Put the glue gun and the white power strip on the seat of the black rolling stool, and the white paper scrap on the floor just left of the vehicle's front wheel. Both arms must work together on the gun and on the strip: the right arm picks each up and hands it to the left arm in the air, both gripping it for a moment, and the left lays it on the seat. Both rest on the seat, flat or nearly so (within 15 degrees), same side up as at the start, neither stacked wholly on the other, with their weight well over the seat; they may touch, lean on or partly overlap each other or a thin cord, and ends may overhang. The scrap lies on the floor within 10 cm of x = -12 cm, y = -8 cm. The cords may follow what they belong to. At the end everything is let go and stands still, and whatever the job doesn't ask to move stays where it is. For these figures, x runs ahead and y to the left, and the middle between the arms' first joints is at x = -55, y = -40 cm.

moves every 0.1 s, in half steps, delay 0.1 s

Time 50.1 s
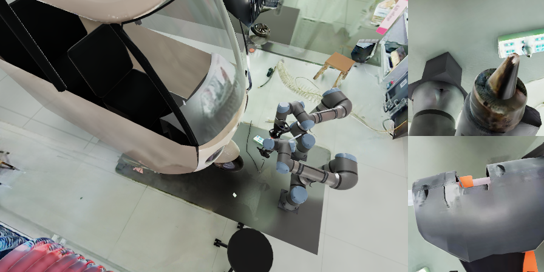C560 R634858449509597476406500466048 L630859431543583536435501576057

R500498496 L498500501500500500460
R500498496
R500498496
R500498496
R500498496
R500498496
R500498496
R500498496
R500498496
R500498496
R500498496
R500498496
R500498496
R500498496
R500498496
R500498496
R500498496
R500498496498500501516
R500498496498500501516
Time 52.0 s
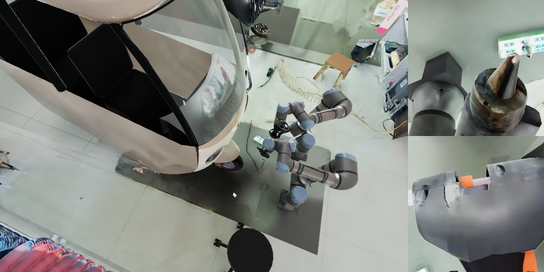C560 R634858449509597476406501466048 L630859431543583536435501576057

R500498496498500501516
R500498496498500501516
R500498496498500501516
hold
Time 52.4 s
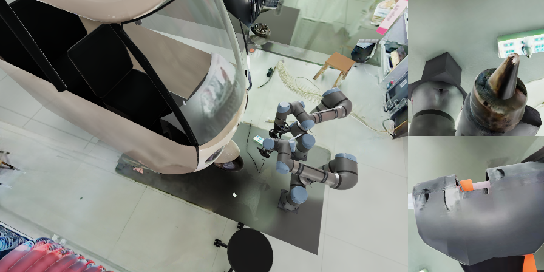C560 R634857449509597475406500466064 L630859431543583536435501576057

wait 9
R496476506
R496452513
R494410532
R495376547
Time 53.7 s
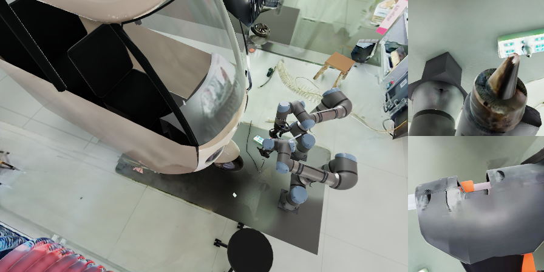C560 R634855449509597475406500466064 L630859431543583536435501576057

R515384591
R535402630
R555458656503496501500 L493500477501496502490
R567508670504494503500 L483500453501490502490
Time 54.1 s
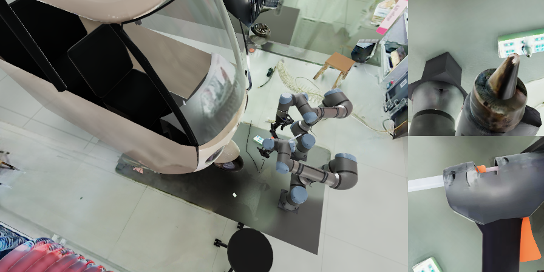C560 R635842459509597475406500466064 L630859431543583536435501576057

R564576647507486505500 L469500408500482500490
R557628619511480508500 L456500370500474500490
R545670587514474509507 L443500336500466500490
R536694567514470511507 L436500315500462500490
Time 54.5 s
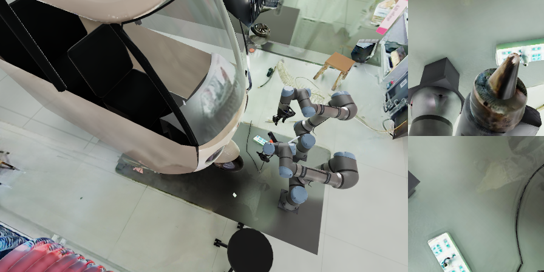C560 R643851478508598479408499460064 L625859419540583540429500571057

R530708554514468511510 L433500300500458500490
R526716547515468512510 L432500292500456500490
R526718543515468512509 L430500289500456500490
R526720543515468512506 L431500286501456497490
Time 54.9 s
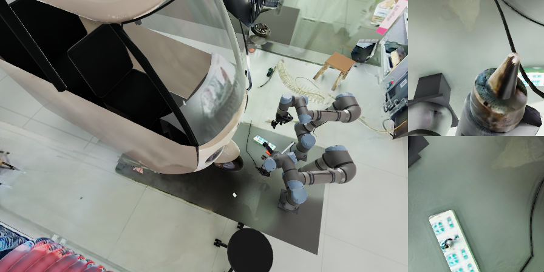C560 R647876484505599486414497448072 L616859395532583546418500557057

R525720541515468512508 L431500286502456499490
R525720541517466511506 L430498284502456499490
R525718541517466511508 L430498284500456500490
R527718540517466511506 L427498283500456500490
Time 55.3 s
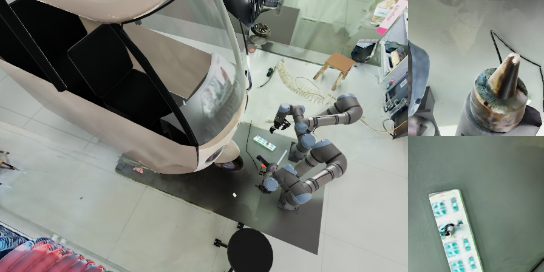C560 R649903489502600493422497437078 L607859370523583552409500540057

R526718538515468512507 L427498283500456500490
R526718538514468511506 L427498283500456500490
R523714536514472509506 L426500282500456500490
R521708532513476507505 L426500282500456500490
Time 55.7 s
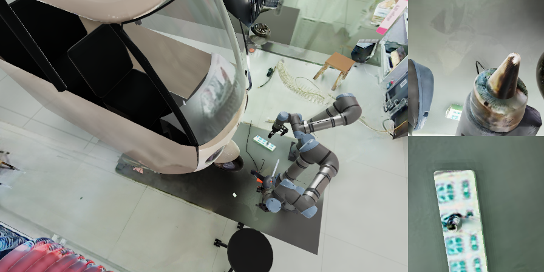C560 R652929494497600500432498427084 L597858344513583555403500523057

R515692526510482506500 L426500282500456500490
R511680521507486505500 L426500282500456500490
R508648516504492503500 L426500282500456500490
R505622511 L426500282500456500490
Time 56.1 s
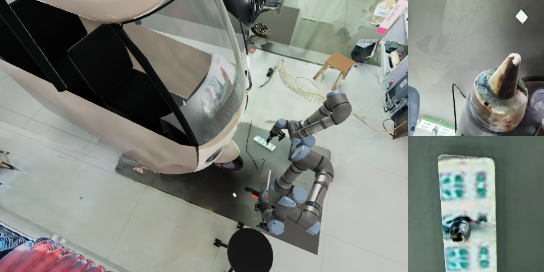C560 R653950496495600503437499422087 L589858321504583556400500507057

R505582509 L426500282500456500490
R503552505 L426500282500454500490
R502528504 L424500283500454500490
R501514502 L423500281500454500490
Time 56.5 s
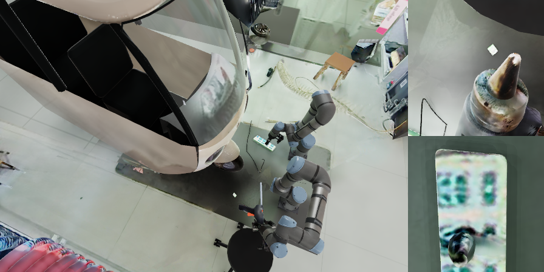C560 R653961497494600503438499421087 L580858295493583556401500488057

R501506502 L423500281500456500490
L423500281500456500490
L426504286502456499490
L427508292502458499490
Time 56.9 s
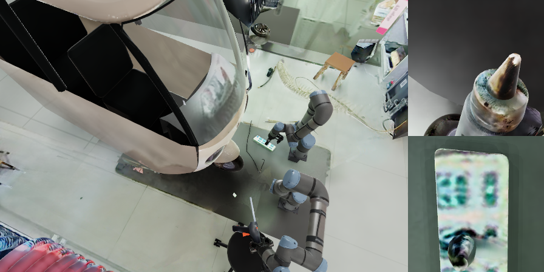C560 R653963497494600503438499421087 L570858265481583553405500467057

L443540336502466499490
L458572378500474500490
L474590423500484500490
L484596456500492500490
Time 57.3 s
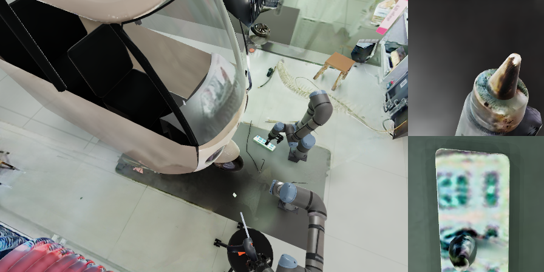C560 R653963498494600503438499421087 L563863246474583550411500455057

L492590480
L495580491
L498558496
L499538498
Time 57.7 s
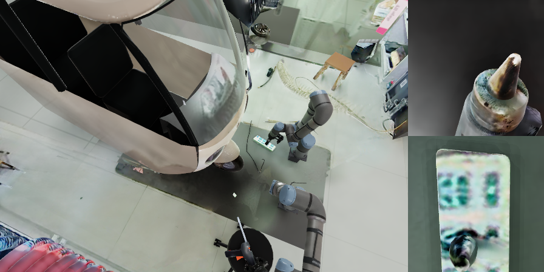C560 R653963498495600503438499421087 L562873244474583550412500453057

L500524500
L500514500
L500508500
L500506500
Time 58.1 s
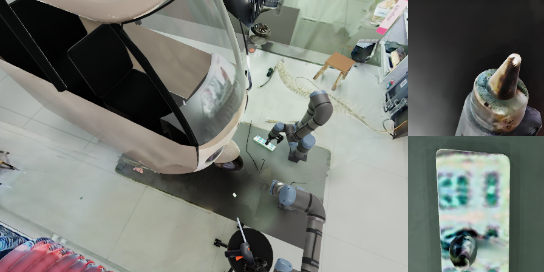C560 R653963498494600503438499421087 L562875243474583550412500453057

hold
hold
hold
hold
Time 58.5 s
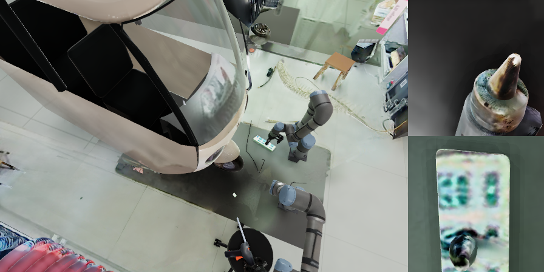C560 R653963498494600503438499421087 L562876243474583550412500453057

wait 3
L500502500
hold
L500504500
L500506500
L500506500
L500506500
L500506500
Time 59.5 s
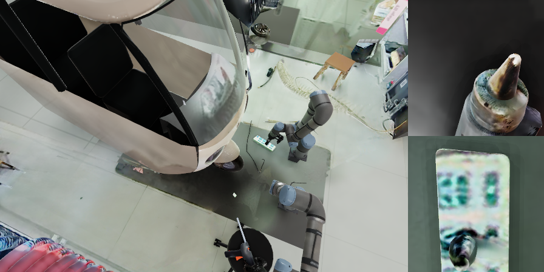C560 R653963498494600503438499421087 L562877243474583550412500453057

L500506500
L500506500
L500506500
L500506500
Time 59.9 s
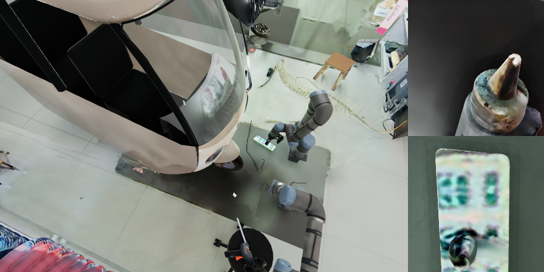C560 R653963498494600503438499421087 L562877243474583550412500453057

L500506500
L500506500
L500500500
hold
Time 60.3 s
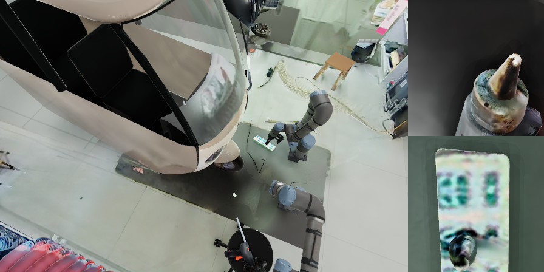C560 R653963498494600503438499421087 L562878243474583550412500453057

hold
hold
R500520513 L500498500500500500517
R499542525502498499500 L500498500500500500517
R499564532 L500498500500500500517
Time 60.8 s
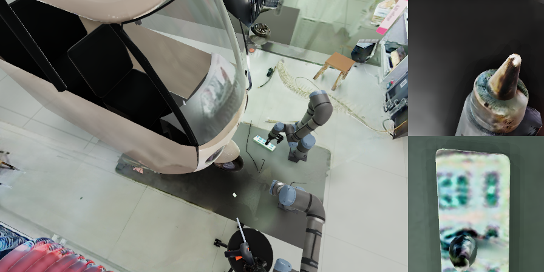C560 R653964498495600503438499421087 L562878243474583550412500453057

R499580537 L500498500500500500517
R498580530 L505480488500500500517
R498574521 L511462478
R498564514 L518424469
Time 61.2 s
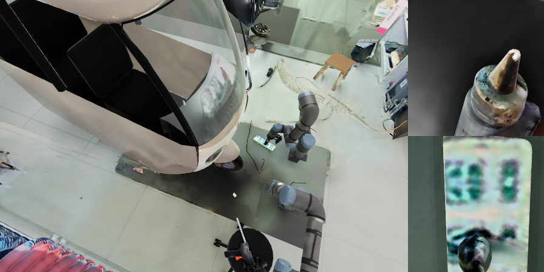C560 R653973502495600504439500421087 L562876243474583550412500453073

R500556509 L521392462
R498552505 L518370466
R500548504 L516360474
R499536503 L511376483
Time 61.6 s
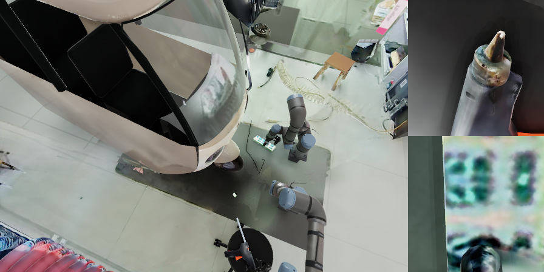C560 R652979503495600504439500421087 L564865239474583550412500453073

R499524503 L508394489
R501512502501500502460 L505428493
R501504502501500502460 L503456496
R501498502501500502460 L501476497
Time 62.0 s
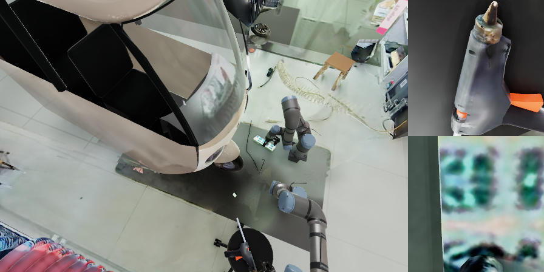C560 R652982503494600504439500421087 L565851237474583550412500453073

R503496501 L502490499
R503496501500500500460 L502496499
R502496499500500500460
R500498500500500500460
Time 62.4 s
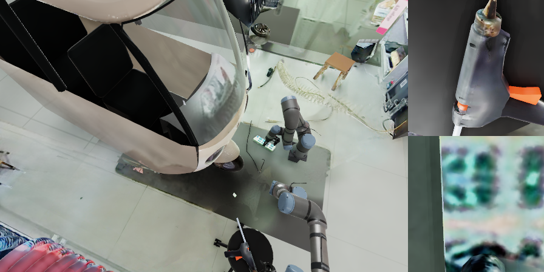C560 R652982503494600504439500421068 L565849237474583550412500453073

R500498500500500500460
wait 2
R500478500 L506500524500504500500
R500458500 L513498547500508500500
R500422500 L528494589502516499500
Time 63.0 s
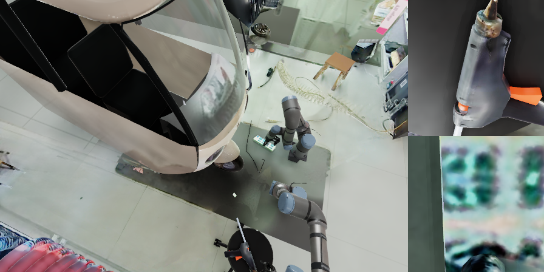C560 R652981503494600504439500421068 L566850238474582550411500454073

R499390498 L538488627503522501500
R497354481500486500490 L548486660504528500500
R496328462500474500490 L556484683504532500500
R492312437500454500490 L557482698504534500500
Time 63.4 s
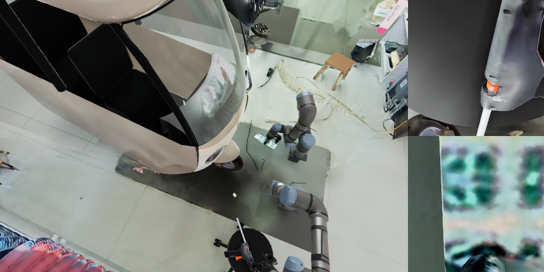C560 R652969502494600504440500420068 L570849251478582553408501461073

R489306413500438500490 L559482706504536500500
R488302398500426500490 L557480711504536500500
R488302389500420500490 L556480714504536500500
R488302385500416500490 L554480715504538500500
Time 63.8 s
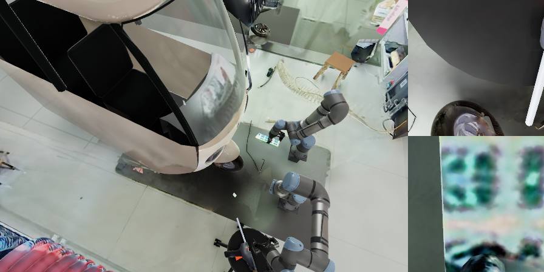C560 R650946493494600503460500408068 L577847275486581557403501475073

R487302383500416500490 L552480716506538499500
R489302382500414500490 L552480716506538499500
R486300381500414500490 L552480716506536499500
R486300381500414500490 L552480716504536500500
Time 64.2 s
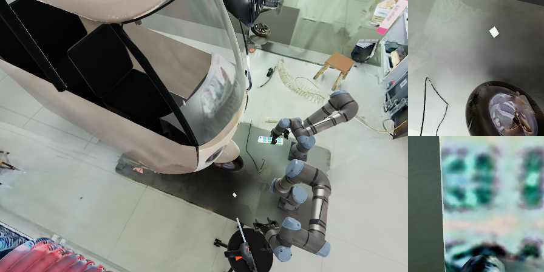C560 R648920477493600500499500400068 L583844304497579561400502492073

R486300381500414500490 L554480715504536500500
R486300381500414500490 L554482715504536500500
R486300381500414500490 L556482714504538500500
R484302382500414500490 L559482712504538500500
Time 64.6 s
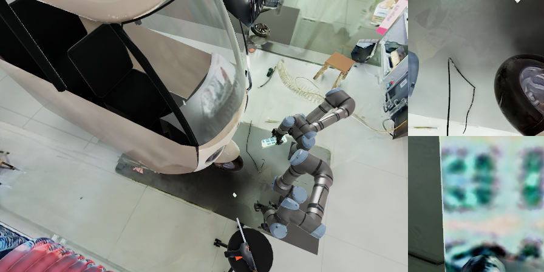C560 R646896463494600498534500406068 L589841330506578562400502508073

R484302380500414500490 L561482711506538499500
R484314387499420498490 L566482711506538499500
R485324393499424498490 L569484709506536499500
R488354412499438498490 L574484709504536500500
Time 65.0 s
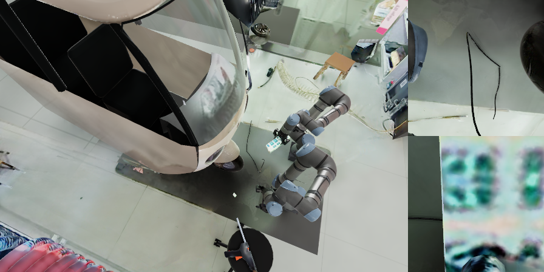C560 R644873449495600496565500424068 L596839355517577562403502524073

R489382427500448500490 L577486708504536500500
R492422450500466500490 L584488704504536500500
R495452469500478500490 L590488701506538499500
R495474482500488500490 L597490698506538499508
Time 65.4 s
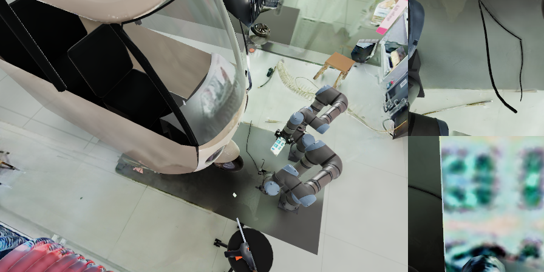C560 R643860441496600495578500438068 L605838380526576560408501538073

R497486490500494500490 L604492694506538499508
R497494495 L602494681504534500512
R498496496 L599496667504532500512
L584496637504526500510
